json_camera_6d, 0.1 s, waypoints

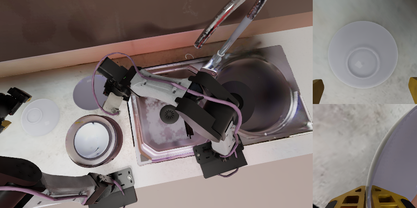R -189 -38 675, -54 21 81, -82 -36 -45, 4. L -507 25 584, -17 9 98, 54 -83 17, 94. Camera 699, 0 -23 -97
{"right": {"position": [-0.189, -0.038, 0.675], "rotation": [-0.199, 0.908, -0.368, -0.815, -0.362, -0.453], "gripper": 0.004}, "left": {"position": [-0.507, 0.025, 0.584], "rotation": [-0.824, -0.558, -0.094, 0.540, -0.825, 0.167], "gripper": 0.094}}

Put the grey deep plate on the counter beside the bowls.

{"right": {"position": [-0.183, -0.061, 0.685], "rotation": [-0.233, 0.944, -0.235, -0.821, -0.320, -0.473], "gripper": 0.000}, "left": {"position": [-0.498, 0.036, 0.590], "rotation": [-0.834, -0.551, -0.026, 0.536, -0.821, 0.197], "gripper": 0.094}}
